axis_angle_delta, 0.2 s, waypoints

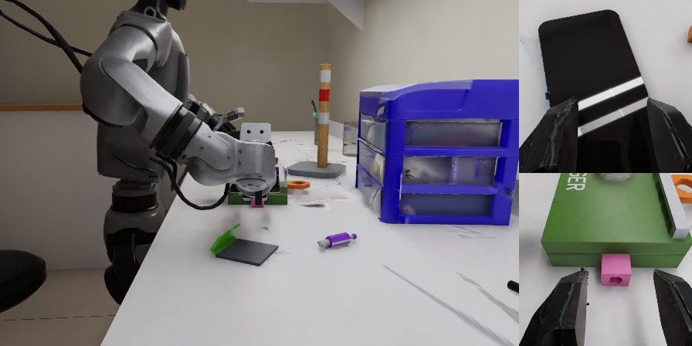R 173 -158 41, 16 89 -43, 98 -18 0, 39. L 200 312 36, 70 -36 -62, -46 -89 1, 40. Camera 85 -795 208, 14 97 -21, 99 -14 0

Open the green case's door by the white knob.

right position: 0.0 0.0 0.0; rotation: 0.11 0.85 -0.52 0.1; gripper: 3.8
left position: 1.4 -4.1 1.3; rotation: -0.01 -0.14 -0.99 12.1; gripper: 2.6
